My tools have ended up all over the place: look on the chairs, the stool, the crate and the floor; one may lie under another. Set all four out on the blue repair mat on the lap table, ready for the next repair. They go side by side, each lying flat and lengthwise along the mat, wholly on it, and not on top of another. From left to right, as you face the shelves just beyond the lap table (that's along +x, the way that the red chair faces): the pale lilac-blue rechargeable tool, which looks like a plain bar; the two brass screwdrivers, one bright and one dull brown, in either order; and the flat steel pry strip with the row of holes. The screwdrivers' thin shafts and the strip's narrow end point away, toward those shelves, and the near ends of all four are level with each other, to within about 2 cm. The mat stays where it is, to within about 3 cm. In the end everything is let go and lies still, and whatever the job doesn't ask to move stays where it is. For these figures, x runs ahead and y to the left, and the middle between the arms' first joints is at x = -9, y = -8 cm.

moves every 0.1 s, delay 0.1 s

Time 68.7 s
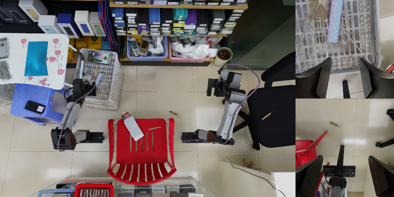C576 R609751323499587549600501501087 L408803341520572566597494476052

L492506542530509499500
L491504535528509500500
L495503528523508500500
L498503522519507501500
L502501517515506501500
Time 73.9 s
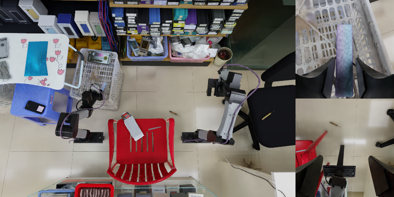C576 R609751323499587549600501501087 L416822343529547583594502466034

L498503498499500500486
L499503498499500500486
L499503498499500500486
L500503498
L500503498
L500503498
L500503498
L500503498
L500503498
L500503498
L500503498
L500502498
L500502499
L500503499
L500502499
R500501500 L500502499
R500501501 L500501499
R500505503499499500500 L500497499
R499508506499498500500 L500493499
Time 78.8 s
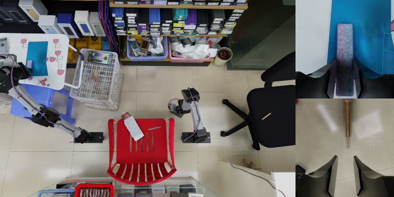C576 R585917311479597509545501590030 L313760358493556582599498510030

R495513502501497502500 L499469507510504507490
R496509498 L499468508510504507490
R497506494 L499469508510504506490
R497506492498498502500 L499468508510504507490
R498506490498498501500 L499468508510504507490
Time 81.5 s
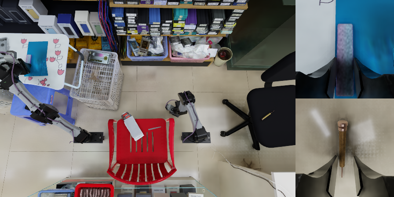C576 R580933316475596514539497592030 L309762368496548587600503503030

R503502493497503499495 L505499500
R503502494497503499500 L506499500
R503502495497503499500 L506499499498498500490
R503502495498503499500 L506499499498498499490
R503502495498502499500 L506499499
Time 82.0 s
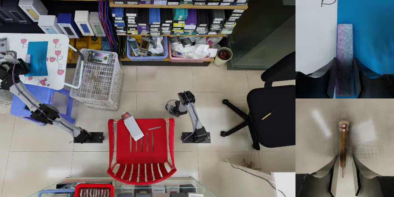C576 R580933315474596513540498592025 L309762368494548588600504505030

R503502495498502499475 L506499499499499498514
R503502495498502499475 L505499499499500499509
R504502497498502499489 L503499498499500499507
R504502496498502499491 L501501498
R504502496498502499491 L500501497
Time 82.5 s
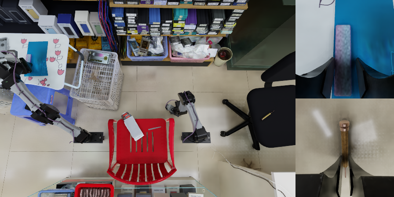C576 R580933315474596513540499592010 L310761369494549587600504505040

R503502496498502499491 L499500498
R503502496498502499491
R503502496498502499491 L499499499
R503502496498502499490 L499499499
R503502496498502499491 L499496499
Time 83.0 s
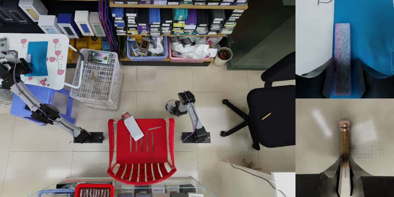C576 R580933315474596513540499592010 L311762368494549587600503505040

R504502496498502499490 L499494499
R504502496498502499491 L498489499
R504502496498502499490 L498487500
R503502496498502499491 L497489497
R503502496498502499491 L495499495498500498500
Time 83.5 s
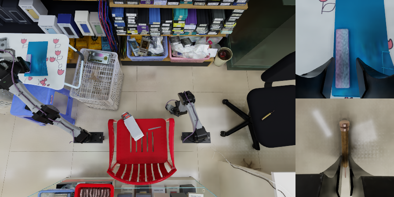C576 R580933315474596513540499592010 L312751367492546588600507506040

R503502496498502499491 L494513492495500495500
R503502496498502499490 L493520489494501493500
R503502496498502499491 L492522488494501493500
R503502496498502499490 L492521487495501494500
R504502496498502499491 L494522494496502495500
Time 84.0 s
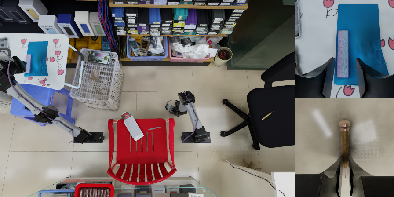C576 R580933315474596513540499592010 L313744363490546588599507508040

R504502496498502499491 L495522500497503496500
R504502496498502499491 L496520503498503497500
R503502496498502499491 L496519503498504497500
R503502496498502499491 L495519504499503497500
R503502496498502499491 L495516504499503498500
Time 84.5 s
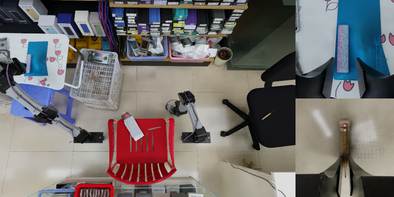C576 R580933315474596513540499592010 L313746361491548587600505508040

R503502496498502499491 L494517504499503498500
R503502496498502499491 L494509504
R504502496498502499491 L495506503
R504502496498502499491 L498503502
R504502496498502499491
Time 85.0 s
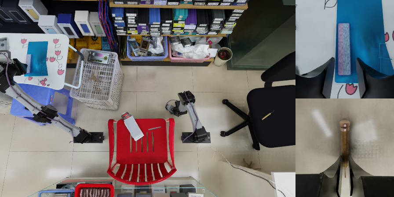C576 R580933315474596513540499592010 L311750362494549587600503505040

R503502496498502499491 L502498499
R503502496498502499491 L501499499
R503502496498502499491
R503502496498502499491
R503502496498502499491
R504502496498502499491
R504502496498502499491
R504502496498502499491
R503501496498502499491 L502499500
R503500496498502499491 L502498500
R503495496498502499491 L507497500500499499500
R504490496498502499491 L512495501500500498500
R503478498 L524489502500500497500
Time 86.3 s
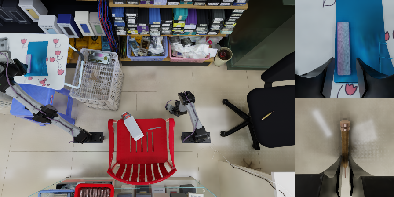C576 R580933315474596513540499592010 L311752361496551586600501505040

R503466499 L532475503502500498500
R492453519504501501491 L551470503501500495500
R482446542511499503490 L562465504501500493500
R467444562517497506490 L574468499499499490500
R457444567520495509490 L579472495497498488500
